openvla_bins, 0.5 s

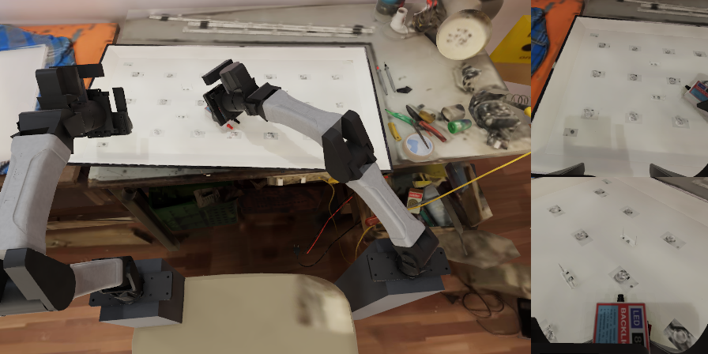R -134 -192 998, -62 -15 77, 66 -63 41, 53. L -361 -118 778, -3 -33 94, 100 -7 1, 73. Camera 839, -1 -47 -88

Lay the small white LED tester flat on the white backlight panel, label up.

129 128 128 129 129 128 255 128 128 128 128 128 128 251
